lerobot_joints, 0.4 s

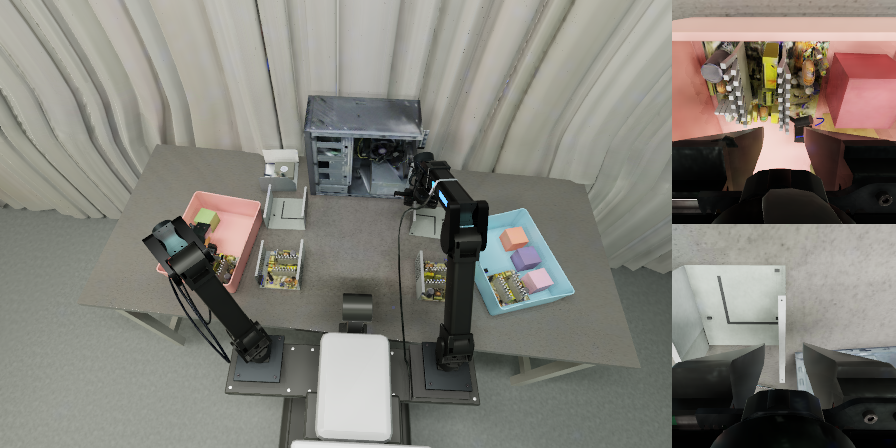R joints 6 134 107 -51 3 12, 496 -209 141, 20 -3 -98, 11 99 0, 33. L joints 45 118 63 -24 17 53, 299 485 95, 33 -6 -94, 17 99 0, 37. Camera -188 37 1146, 51 2 -86, 4 -100 0
{"right_j1.pos": 6.0, "right_j2.pos": 133.8, "right_j3.pos": 106.9, "right_j4.pos": -51.4, "right_j5.pos": 3.5, "right_j6.pos": 11.9, "right_grip.pos": 39, "left_j1.pos": 45.1, "left_j2.pos": 117.6, "left_j3.pos": 62.8, "left_j4.pos": -24.2, "left_j5.pos": 16.8, "left_j6.pos": 53.0, "left_grip.pos": 44}

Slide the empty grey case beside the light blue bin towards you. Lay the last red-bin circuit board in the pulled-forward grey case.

{"right_j1.pos": 5.7, "right_j2.pos": 140.4, "right_j3.pos": 100.1, "right_j4.pos": -37.7, "right_j5.pos": 3.4, "right_j6.pos": 11.6, "right_grip.pos": 40, "left_j1.pos": 45.1, "left_j2.pos": 126.7, "left_j3.pos": 61.3, "left_j4.pos": -13.9, "left_j5.pos": 17.2, "left_j6.pos": 52.9, "left_grip.pos": 45}
